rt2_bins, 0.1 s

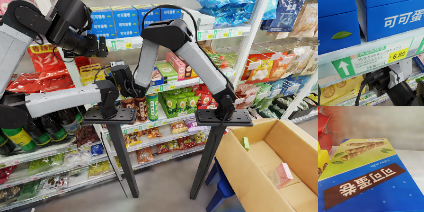R 237 250 48, 87 47 -13, 47 -88 0, 80. L 110 275 223, 84 2 -54, 3 -100 1, 98. Camera -426 0 419, 76 4 -65, 4 -100 -2

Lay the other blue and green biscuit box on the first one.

0 128 128 128 128 128 128 56 128 128 128 128 128 128 0
